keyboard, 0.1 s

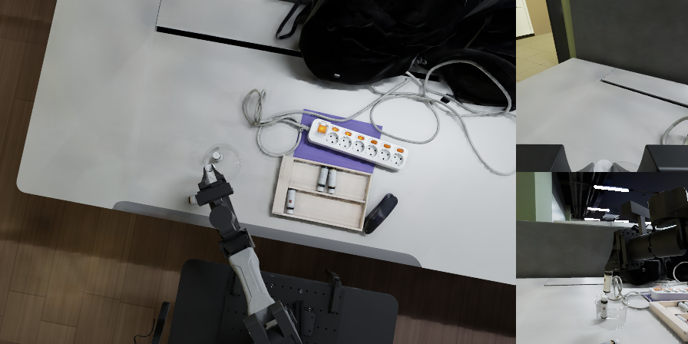R -151 1316 100, -35 21 91, 93 2 36, 18. Camera 1508, -1 100 7, 100 1 0

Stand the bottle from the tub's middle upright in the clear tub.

> a1 f16 w2 k1 x6
